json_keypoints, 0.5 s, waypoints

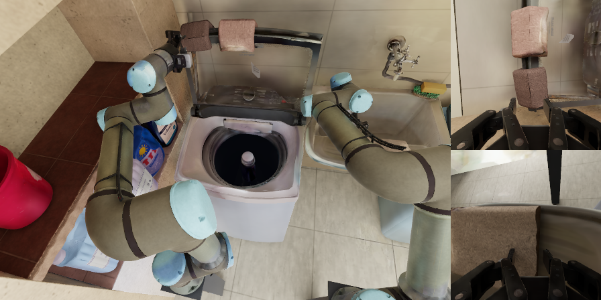R 634 -307 107, -31 -36 -88, -13 93 -34, 51. L 686 384 542, 95 0 -31, -31 0 -95, 50. Camera -52 -3 1047, 51 22 -83, 21 -97 -13
{"right": {"points": [671.4, -263.9, 212.3, 638.9, -340.4, 118.7, 629.9, -274.0, 94.6]}, "left": {"points": [571.9, 384.1, 579.7, 674.9, 384.3, 509.0, 696.8, 384.3, 575.5]}}

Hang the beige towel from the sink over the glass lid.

{"right": {"points": [669.6, -267.5, 192.4, 636.6, -344.3, 99.2, 628.4, -278.3, 74.7]}, "left": {"points": [571.9, 384.0, 579.8, 674.9, 384.3, 508.8, 696.9, 384.2, 575.9]}}
